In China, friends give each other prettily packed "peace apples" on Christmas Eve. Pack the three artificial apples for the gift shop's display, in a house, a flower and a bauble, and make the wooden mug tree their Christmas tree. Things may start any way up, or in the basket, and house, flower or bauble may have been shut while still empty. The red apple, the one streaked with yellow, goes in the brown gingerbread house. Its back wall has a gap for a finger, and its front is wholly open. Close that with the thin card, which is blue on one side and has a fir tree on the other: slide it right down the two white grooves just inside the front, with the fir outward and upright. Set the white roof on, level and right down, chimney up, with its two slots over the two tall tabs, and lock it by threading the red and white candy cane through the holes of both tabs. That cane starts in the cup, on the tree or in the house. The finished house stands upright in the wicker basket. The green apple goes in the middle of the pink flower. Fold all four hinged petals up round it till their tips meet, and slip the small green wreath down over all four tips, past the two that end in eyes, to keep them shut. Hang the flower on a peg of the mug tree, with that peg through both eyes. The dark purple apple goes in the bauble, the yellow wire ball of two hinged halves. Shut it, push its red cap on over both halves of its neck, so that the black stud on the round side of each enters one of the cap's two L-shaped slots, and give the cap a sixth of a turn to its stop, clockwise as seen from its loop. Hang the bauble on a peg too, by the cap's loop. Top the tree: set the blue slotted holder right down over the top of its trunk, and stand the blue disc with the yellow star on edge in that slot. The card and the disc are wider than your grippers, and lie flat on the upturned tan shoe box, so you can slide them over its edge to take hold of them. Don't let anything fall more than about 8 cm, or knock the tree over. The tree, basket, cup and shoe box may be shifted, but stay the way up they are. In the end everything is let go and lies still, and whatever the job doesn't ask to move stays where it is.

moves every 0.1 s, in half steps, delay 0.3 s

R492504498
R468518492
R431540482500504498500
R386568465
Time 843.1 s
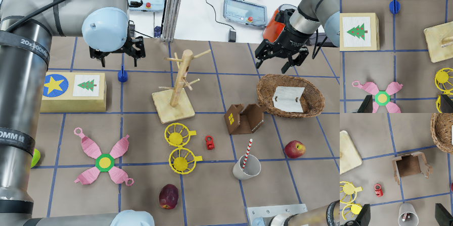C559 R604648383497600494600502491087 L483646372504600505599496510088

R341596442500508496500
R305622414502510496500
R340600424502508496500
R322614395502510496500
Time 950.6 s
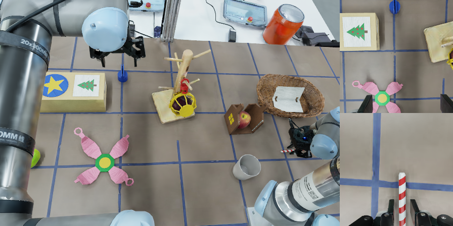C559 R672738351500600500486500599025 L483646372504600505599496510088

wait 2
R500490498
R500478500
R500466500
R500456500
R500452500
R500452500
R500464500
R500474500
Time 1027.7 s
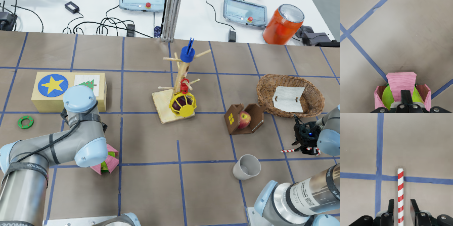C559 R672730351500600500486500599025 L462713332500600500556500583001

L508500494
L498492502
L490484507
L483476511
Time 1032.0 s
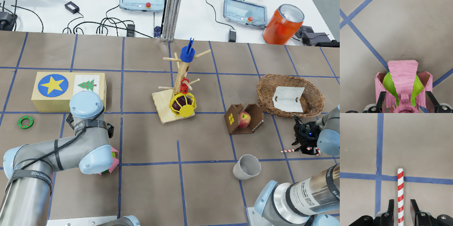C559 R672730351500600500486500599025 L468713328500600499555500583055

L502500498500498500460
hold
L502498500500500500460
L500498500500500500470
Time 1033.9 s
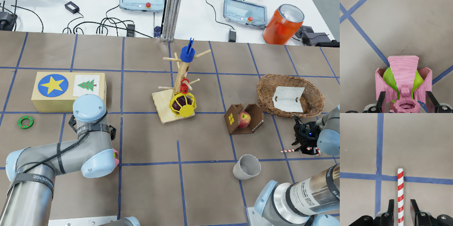C559 R672730351500600500486500599025 L469713327500600500554500584055

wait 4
L494496504
L490492507
L483490511
L481488513
L481488513
L481490513
L483490511
L483492511
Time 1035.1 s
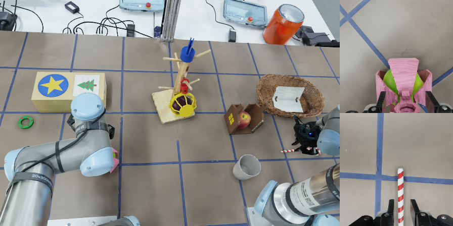C559 R672730351500600500486500599025 L467713328500600500554500584055

L485492509
L487492509
L490492507
L490494507
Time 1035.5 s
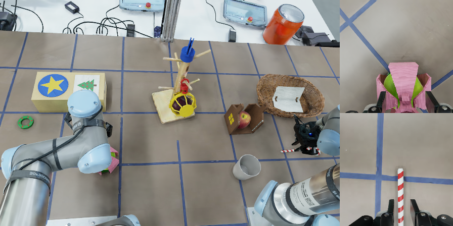C559 R672730351500600500486500599025 L465712329500600500554500584055

L490494507
L492494508
L492494506
L492494506
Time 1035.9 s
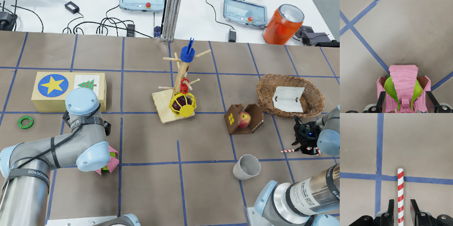C559 R672730351500600500486500599025 L464711330500600500554500584055

L492494506
L492496506
L492496506
L492496506
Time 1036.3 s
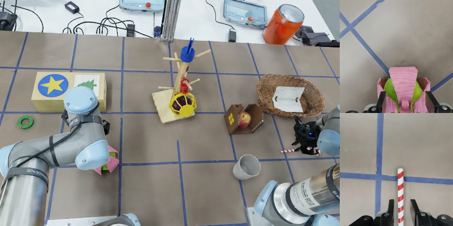C559 R672730351500600500486500599025 L463710330500600500554500584055

L492496506
L492494506
L494494506
L496496504
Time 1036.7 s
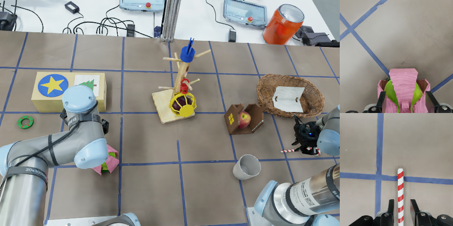C559 R672730351500600500486500599025 L462710331500600500554500584055

L496496504
L498498502
hold
hold
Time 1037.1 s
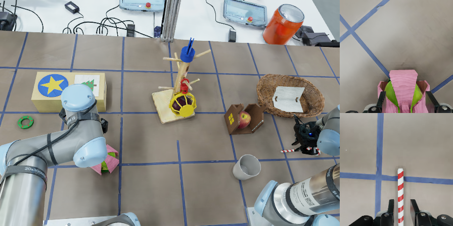C559 R672730351500600500486500599025 L462709332500600500554500584055

hold
L496500504
L483500513500506500500
L466498530500512500500
L441498549500520500500
L416500567500526500500
L391502582500532500500
L366508592500538500500
L342514597500544500500
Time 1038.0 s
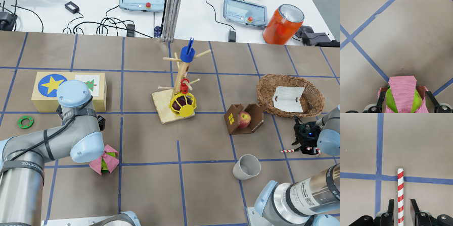C559 R672730351500600500486500599025 L457709336501600499559500581055

L322522598500548500500
L306530593500550500500
L295538586500550500500
L287546576500550500500
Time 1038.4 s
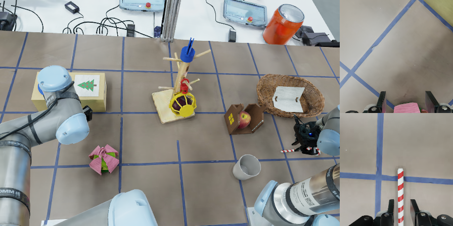C559 R672730351500600500486500599025 L441710347501600499571500570055

L288550562502548500500
L297554548502546500500
L311554537502542502500
L334552524500536502500
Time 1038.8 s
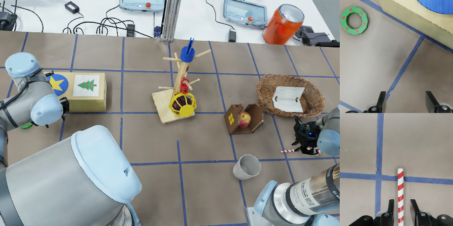C559 R672730351500600500486500599025 L413715358501600499586500552055

L363544516500530502500
L399534510500522500500
L434522504500514500500
L462514502500508500500
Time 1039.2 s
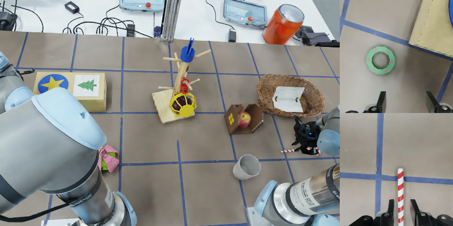C559 R672730351500600500486500599025 L392721362500600500593500537055

L482508501
L492504502
L496502502
hold
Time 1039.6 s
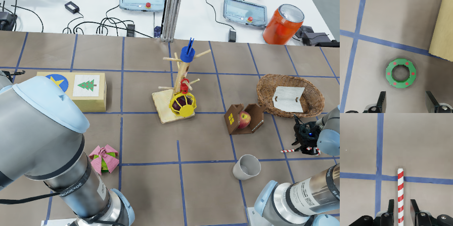C559 R672730351500600500486500599025 L386723362500600499594500533055

hold
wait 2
L500512502500500500515
L498522506500502500515
L497534510500502500515
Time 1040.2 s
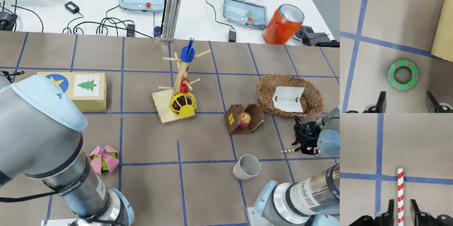C559 R672730351500600500486500599025 L386724362500600500594500533055

L497540512500502500514
L497544514500502500505
L497542514
L497544512500500500505
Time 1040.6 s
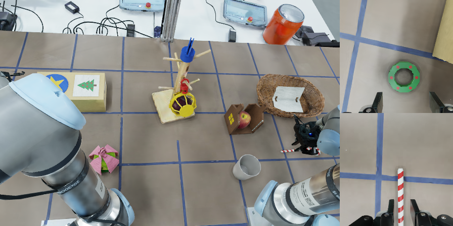C559 R672730351500600500486500599025 L385727363500600500595500532070

L497544512500500500506
L497546510500500500506
L499546510500500500506
L500546506
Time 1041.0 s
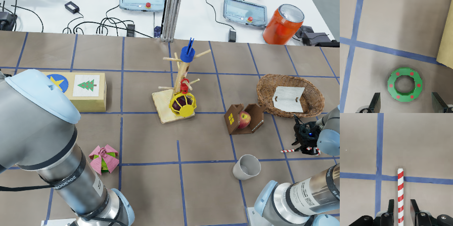C559 R672730351500600500486500599025 L385732365500600500595500532071

L502544504
L504534502
L504524500500502500460
L504514500500502500460
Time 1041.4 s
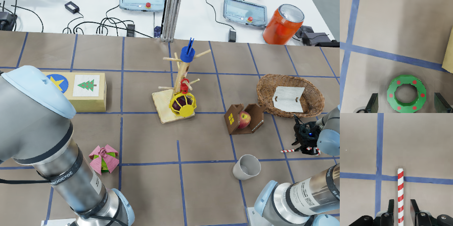C559 R672730351500600500486500599025 L384737366500600500595500532075

L504508500500500500460
L504504498
L504502498500500500460
L504502498498500498460
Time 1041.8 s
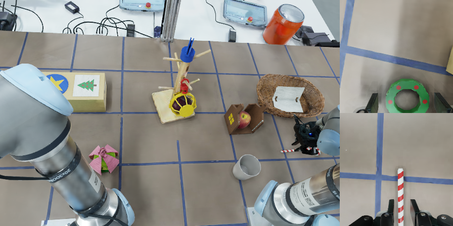C559 R672730351500600500486500599025 L384740366499600500595500532061

L504502498498500498460
L504502498498500498460
L504502498
L504502498
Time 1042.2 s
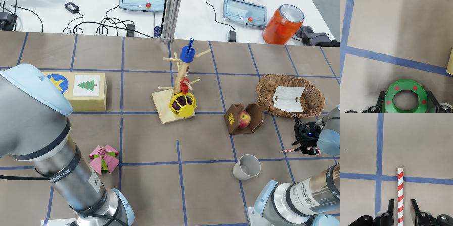C559 R672730351500600500486500599025 L384740366499600500595501532056

L504502498
L504502498
L504490498
L504478498
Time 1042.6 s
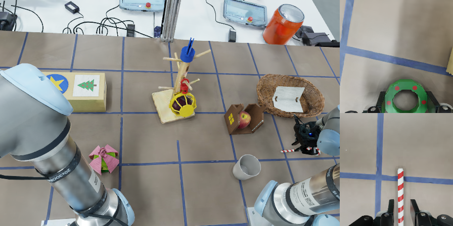C559 R672730351500600500486500599025 L384740366500600500595500532056

L504466498
L502456500
L500450502
L500448502
L500450502
L500462502
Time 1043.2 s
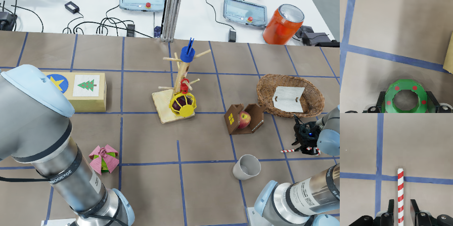C559 R672730351500600500486500599025 L384735365500600499595500532056

L500474500
L500484500
L502490500
L500492500
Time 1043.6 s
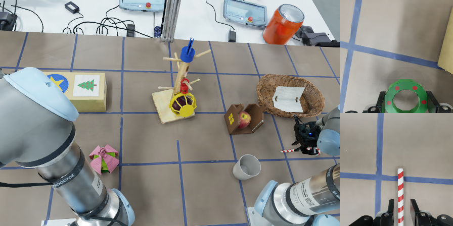C559 R672730351500600500486500599025 L384731365500600499595500532056

L500494500
L500496502
hold
hold
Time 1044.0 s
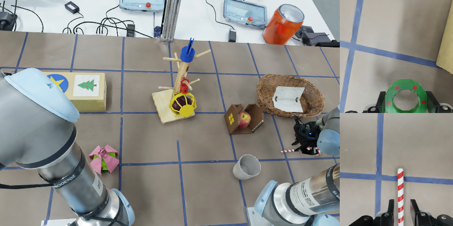C559 R672730351500600500486500599025 L384730365500600499595500532056

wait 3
L508496498
L528486498500496500490
L560468498500490500490
L599450492500482500490
L637432484500474500490
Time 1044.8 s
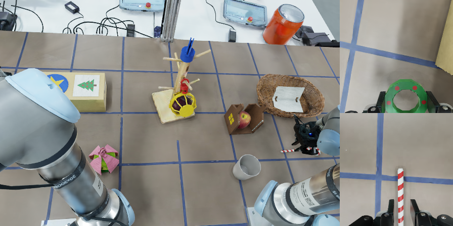C559 R672730351500600500486500599025 L385729366500600500595500532056

L672416474500466500490
L701408458500460500490
L722404441500456500490
L735406422498452500490
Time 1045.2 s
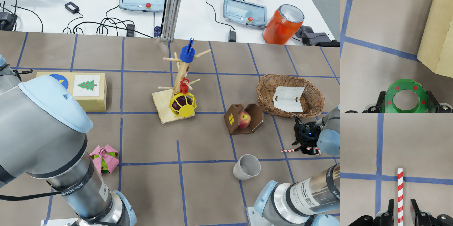C559 R672730351500600500486500599025 L400721365500600500591500542056

L682430433498462500490
L681438419498460500490
L680446405500460500490
L687448387500456500490
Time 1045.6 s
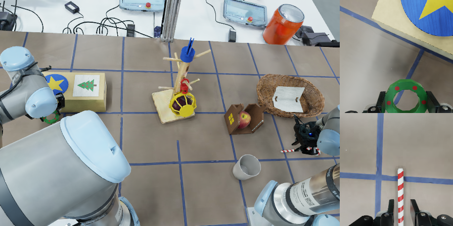C559 R672730351500600500486500599025 L426710358500600500582500557056

L688454373500454500490
L676464366500456500490
L656476369500458500490
L629484379500464500490
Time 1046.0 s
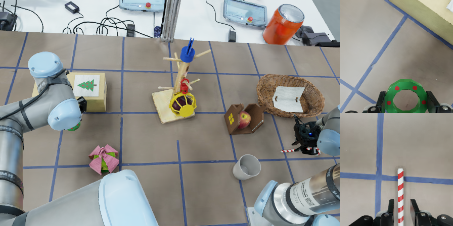C559 R672730351500600500486500599025 L446704347500600500572500569056

L602492398500470500490
L571498422500478500490
L545500449498486500490
L524502469498492500490
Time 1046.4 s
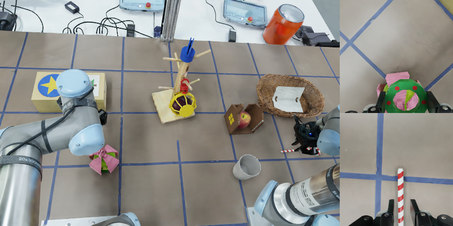C559 R672730351500600500486500599025 L464701332500600500560500580056

L511502483
L505502490
L502502494
L500502496
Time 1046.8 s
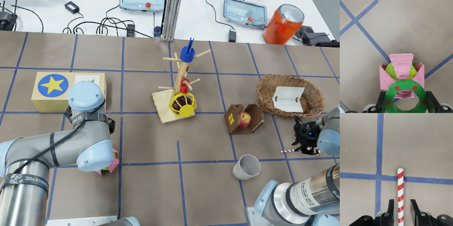C559 R672730351500600500486500599025 L469700327500600500555500584056

hold
hold
hold
hold
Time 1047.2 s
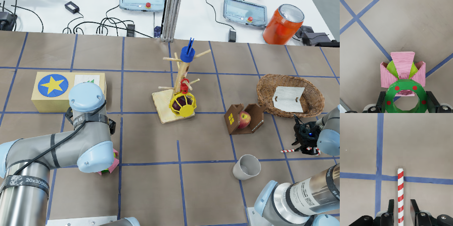C559 R672730351500600500486500599025 L470701326500600499555500584056

hold
L498508504
L496516508
L496516508
L498514508
L498520504
L500528504
L500538502
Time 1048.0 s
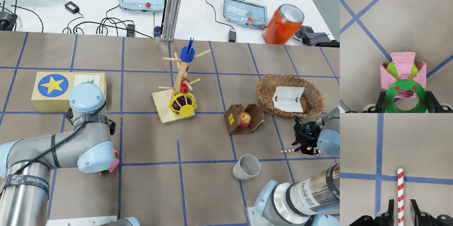C559 R672730351500600500486500599025 L469702326500600499555500584056

L500544502
L500548502
L500544502
L500538500
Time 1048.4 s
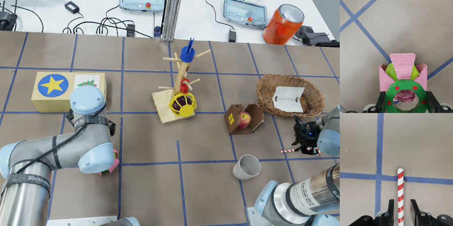C559 R672730351500600500486500599025 L469706327500600499555500584056

L500532500
L500526500
L500524502
L500522502
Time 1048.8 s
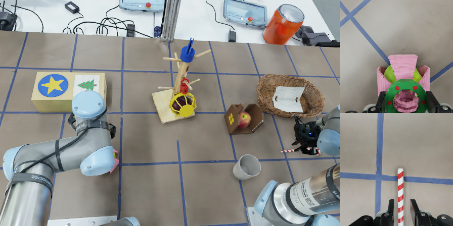C559 R672730351500600500486500599025 L469711327500600499555500584056

L500522502
L500518502500498500514
L500512500500498500511
L500508500500498500511
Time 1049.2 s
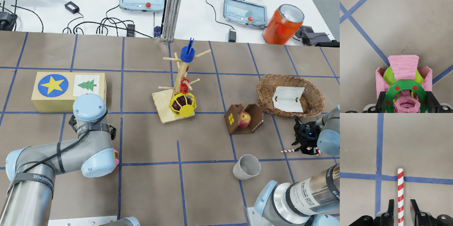C559 R672730351500600500486500599025 L469714327500600499555500584056

L500504500500500500511
L500502502500500500511
hold
hold
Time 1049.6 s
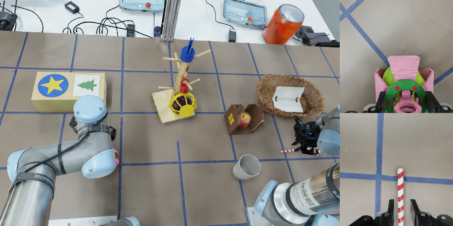C559 R672730351500600500486500599025 L469715327500600499554500584068

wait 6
L500488498
L500476498
L500464498
L500458498
L500466498500500500460
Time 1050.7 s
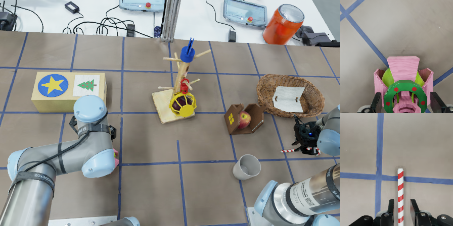C559 R672730351500600500486500599025 L469715327500600499554500584067

L500476498500500500460
L500486498500500500460
L500492498
L500496498500500500460
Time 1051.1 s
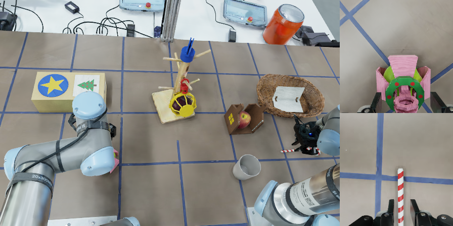C559 R672730351500600500486500599025 L469710327500600499554500584062

L500498500500500500460
L500500500500500500470
L500500500500500500470
L500502500500500500470
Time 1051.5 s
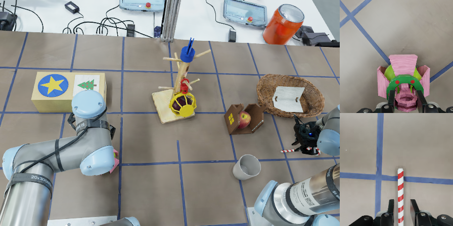C559 R672730351500600500486500599025 L469709327500600499554500584032

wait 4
L500490500
L500478500
L500464500
L500454500
L500460500
L500458500
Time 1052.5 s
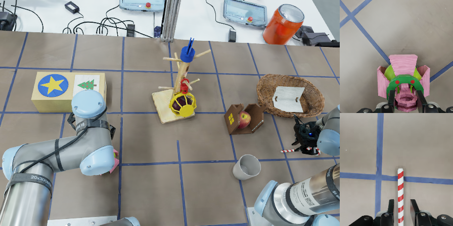C559 R672730351500600500486500599025 L469707327500600499554500584032

L500458500
L500454500
L500450500
L500458500
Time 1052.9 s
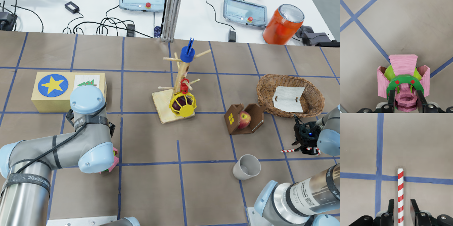C559 R672730351500600500486500599025 L469703327500600499554500584032

L500470500
L500482500
L500490500
L500494500
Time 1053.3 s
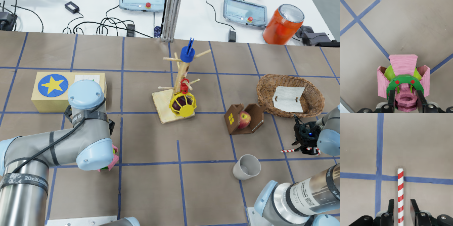C559 R672730351500600500486500599025 L469698327500600499554500584032

L500494500
L500496500
hold
hold
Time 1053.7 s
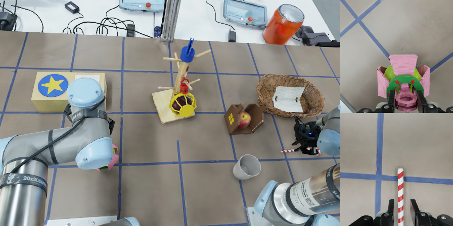C559 R672730351500600500486500599025 L469697327500600499554500584031

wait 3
L500500504
L501494510500506500490
L503484518500516500490
L506474530500528500490
L509462543500540500490
L513450557500550500490
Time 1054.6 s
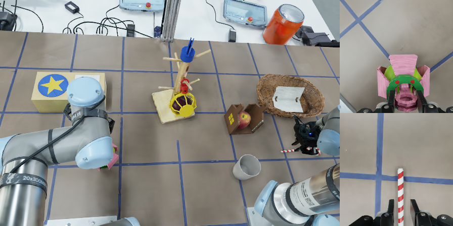C559 R672730351500600500486500599025 L469696328500600500556500583031

L518440569500562500490
L521432581500572500490
L529426592500580500490
L534422600500588500490
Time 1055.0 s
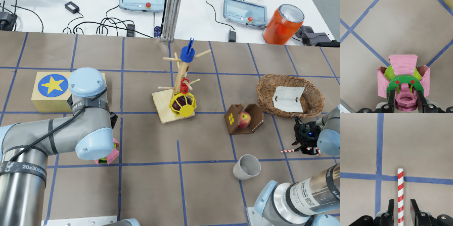C559 R672730351500600500486500599025 L470691333500600500569500573031

L540420607498594500490
L547418613498600500490
L553418615498604500490
L561418618500608500490
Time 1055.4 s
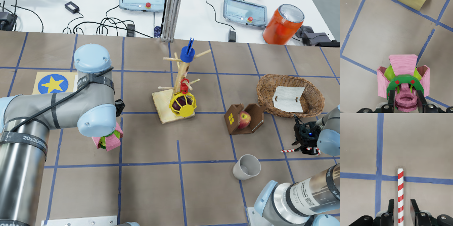C559 R672730351500600500486500599025 L474681346500600500591500541031

L567422618500610500490
L575424619500612500490
L579430615500612500490
L584434611500610498490
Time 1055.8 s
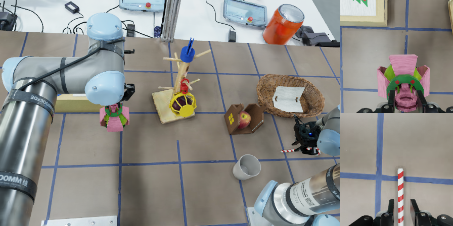C559 R672730351500600500486500599025 L481671360499600500600501497031

L586440605498606498490
L588446599498602498490
L589452591500598500490
L587458583500592500490
